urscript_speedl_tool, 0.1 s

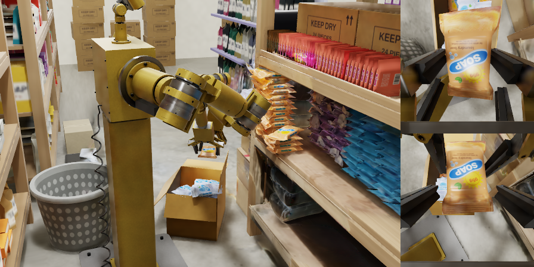R 36 774 1851, 12 82 56, 98 -1 -19, 90. L 41 783 1896, -17 97 18, 97 20 -15, 70. Camera 687, 0 34 94, 100 0 0

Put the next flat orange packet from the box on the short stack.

speedl(in_tool([0.001, -0.003, -0.011, 0.00, 0.00, 0.00]), a=5) # right
rq_move(1) # right
speedl(in_tool([0.000, 0.000, 0.000, 0.00, 0.00, 0.00]), a=5) # left
rq_move(173) # left
